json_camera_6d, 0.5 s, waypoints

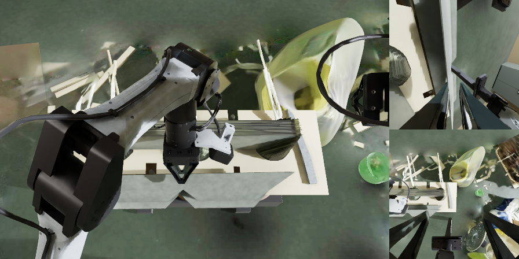R 290 -45 463, 0 -8 100, 100 -3 0, 98. L -26 92 649, -1 82 57, 1 57 -82, 21. Camera 712, 1 -41 -91
{"right": {"position": [0.290, -0.045, 0.463], "rotation": [-0.033, -0.996, -0.078, 0.999, -0.033, -0.001], "gripper": 0.098}, "left": {"position": [-0.026, 0.092, 0.649], "rotation": [1.000, -0.004, 0.015, 0.015, 0.565, -0.825], "gripper": 0.021}}

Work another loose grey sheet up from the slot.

{"right": {"position": [0.290, -0.045, 0.463], "rotation": [-0.033, -0.996, -0.078, 0.999, -0.033, -0.001], "gripper": 0.098}, "left": {"position": [-0.027, 0.103, 0.658], "rotation": [1.000, -0.003, 0.022, 0.019, 0.566, -0.824], "gripper": 0.070}}
